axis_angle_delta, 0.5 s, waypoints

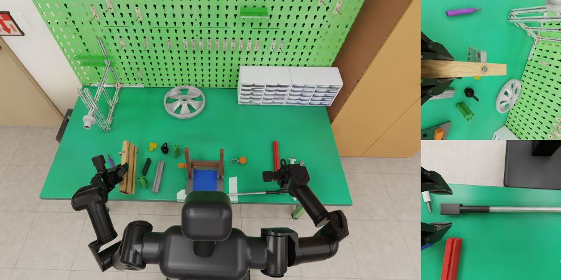R 414 -397 70, -3 1 -100, 100 8 -3, 48. L 456 463 194, 81 -15 -57, 5 -95 32, 28. Camera -151 -29 1428, 54 2 -84, 4 -100 0

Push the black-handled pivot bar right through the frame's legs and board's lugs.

right position: 0.0 0.0 0.0; rotation: -0.10 -0.05 -0.99 0.1; gripper: 4.8
left position: -8.5 -15.1 4.6; rotation: 0.21 -0.07 -0.97 34.2; gripper: 1.5
